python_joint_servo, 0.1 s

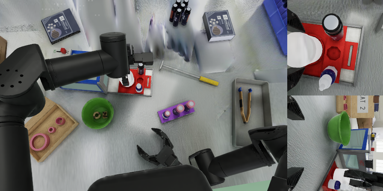R joints -42 -48 129 -114 -26 -26 -58, 202 -7 52, 67 67 -33, 71 -70 0, 95. L joints 91 164 72 -83 35 61 -47, 491 67 69, 0 -1 -100, -100 -1 0, 73. Camera 176 -2 830, 27 -1 -96, -5 -100 0
right.servo_j([-0.736, -0.833, 2.259, -1.985, -0.452, -0.447, -1.007])
right.gripper.move(0.095)
left.servo_j([1.596, 2.862, 1.261, -1.440, 0.605, 1.066, -0.819])
left.gripper.move(0.073)

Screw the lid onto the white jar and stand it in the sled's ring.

left.servo_j([1.598, 2.867, 1.258, -1.436, 0.601, 1.060, -0.819])
left.gripper.move(0.032)
